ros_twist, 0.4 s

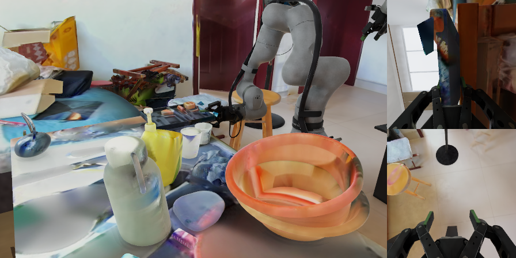R 349 -363 356, 48 0 -88, -3 -100 -1, 91. L 407 599 24, 9 100 1, -1 1 -100, 50. Camera -923 1180 564, 85 -35 -39, -37 -93 0

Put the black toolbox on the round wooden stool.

right_twist: {linear: {x: 0.000, y: 0.000, z: 0.000}, angular: {x: 0.00, y: 0.00, z: 0.00}}
right_gripper: {position: 0.091}
left_twist: {linear: {x: -0.001, y: 0.000, z: 0.000}, angular: {x: 0.00, y: 0.00, z: 0.00}}
left_gripper: {position: 0.009}
